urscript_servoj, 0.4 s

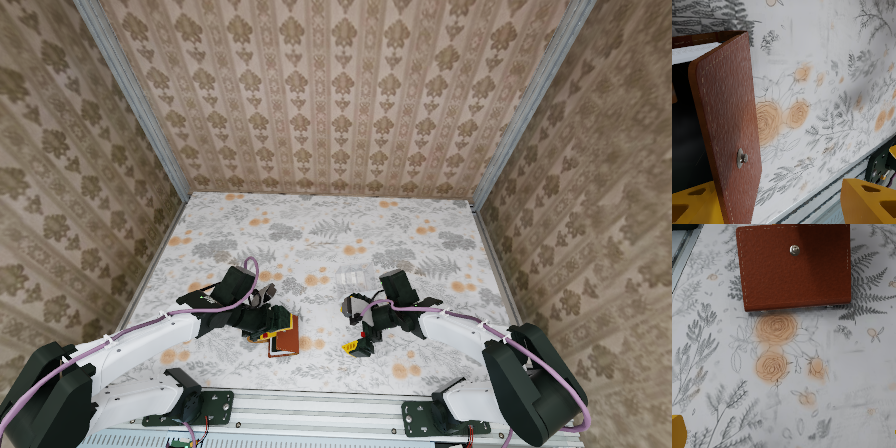R joints 25 77 30 -9 -49 -49, 180 -65 77, -5 84 -54, 100 6 0, 92. L joints -34 66 32 -27 33 -45, 172 99 81, 7 -67 -74, 8 -73 68, 50. Camera -116 -40 837, 65 1 -76, 3 -100 1
servoj([0.4355, 1.3452, 0.5255, -0.1589, -0.8529, -0.8524]) # right
rq_move(3) # right
servoj([-0.5899, 1.1546, 0.5656, -0.4756, 0.5732, -0.7929]) # left
rq_move(119) # left

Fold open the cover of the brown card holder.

rq_move(0) # right
servoj([-0.7777, 1.3490, 0.6292, -0.2454, 0.4647, -1.0034]) # left
rq_move(117) # left
